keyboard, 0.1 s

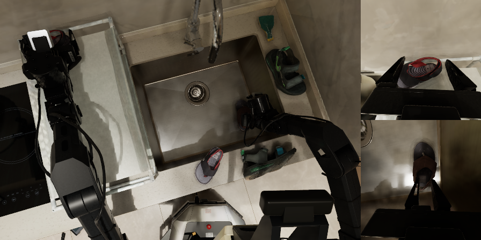R 319 977 156, -1 96 27, 100 0 5, 26. L -326 608 312, -31 25 92, 95 17 27, 94. Camera 1054, 3 99 15, 100 -3 0

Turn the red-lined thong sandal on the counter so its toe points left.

L> d13 r6 s4 l1
